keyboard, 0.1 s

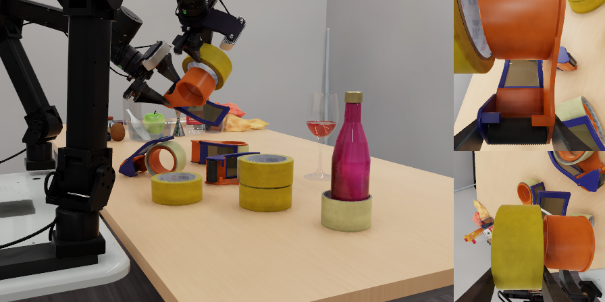R -54 -10 1133, 12 71 70, -44 67 -60, 43. L -126 85 1210, 80 60 -1, -48 63 -61, 60. Camera 288, 0 18 98, 100 0 0

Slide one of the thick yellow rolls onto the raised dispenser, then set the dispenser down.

R> a3 f3 s2 x43 L> x41
